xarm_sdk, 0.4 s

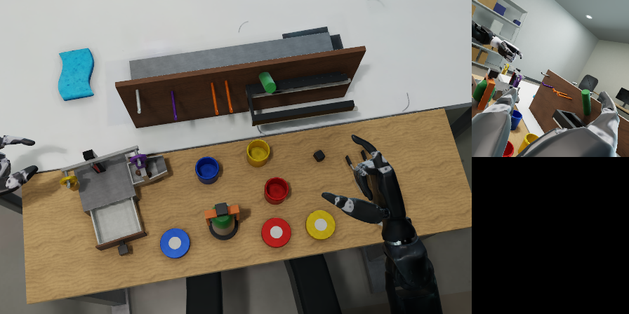R 399 -140 205, 38 89 24, 77 -45 45, 92, tips 6 75 176, 8 181 181, -6 95 121, -25 98 124, -43 98 120. L 498 373 181, 9 -99 -11, 99 9 6, 37, tips 4 112 164, 5 172 168, 14 112 108, 34 115 106, 51 120 104. Camera 182 60 1021, 31 -4 -95, -13 -99 0
right.set_servo_cartesian([398.9, -140.1, 204.7, 61.9, -59.0, -178.6])
right.set_gripper_position(850)
right.move_thumb(6.3, 74.7, 176.3)
right.move_index(7.7, 181.0, 181.5)
right.move_middle(-6.4, 94.5, 120.7)
right.move_ring(-24.5, 97.9, 123.8)
right.move_little(-42.9, 98.3, 119.8)
left.set_servo_cartesian([497.9, 373.1, 180.7, 151.4, 82.7, 66.5])
left.set_gripper_position(335)
left.move_thumb(4.3, 112.1, 163.7)
left.move_index(5.1, 172.3, 168.0)
left.move_middle(13.8, 112.1, 108.0)
left.move_ring(34.4, 115.3, 105.9)
left.move_little(51.3, 119.6, 104.3)

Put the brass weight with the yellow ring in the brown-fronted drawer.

left.set_servo_cartesian([475.9, 373.6, 137.8, 151.4, 82.9, 66.9])
left.set_gripper_position(393)
left.move_thumb(4.3, 112.8, 163.6)
left.move_index(5.1, 172.1, 168.0)
